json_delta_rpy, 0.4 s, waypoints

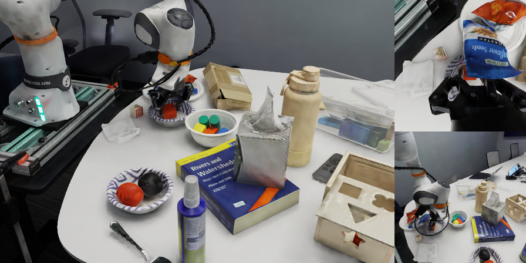R 308 150 32, -24 29 -93, 75 66 1, 56. Camera 689 -820 577, -24 82 -52, 96 28 0

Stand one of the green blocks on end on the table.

{"arm": {"position": {"x": 31.2, "y": -30.2, "z": 52.4}, "rotation": {"roll": 1.6, "pitch": -2.0, "yaw": 4.3}, "grip": 0.63}}
